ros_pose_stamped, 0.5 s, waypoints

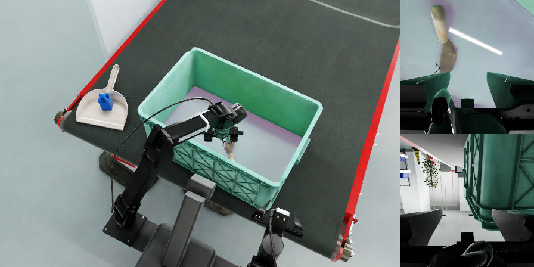R 246 -241 196, 100 5 -8, -5 100 -1, 85. L 431 73 128, 21 10 -97, -44 90 0, 53. Camera -254 -177 1329, 48 23 -85, 45 -89 0
right_pose: {position: {x: 0.2465, y: -0.2407, z: 0.1961}, orientation: {x: -0.020, y: 0.735, z: 0.014, w: 0.678}}
right_gripper: {position: 0.0852}
left_pose: {position: {x: 0.4305, y: 0.0726, z: 0.1283}, orientation: {x: -0.222, y: 0.968, z: 0.026, w: 0.116}}
left_gripper: {position: 0.0530}

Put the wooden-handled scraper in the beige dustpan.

right_pose: {position: {x: 0.2465, y: -0.2408, z: 0.1961}, orientation: {x: -0.020, y: 0.735, z: 0.014, w: 0.678}}
left_pose: {position: {x: 0.4332, y: 0.0746, z: 0.1213}, orientation: {x: -0.229, y: 0.965, z: 0.031, w: 0.121}}
left_gripper: {position: 0.0524}
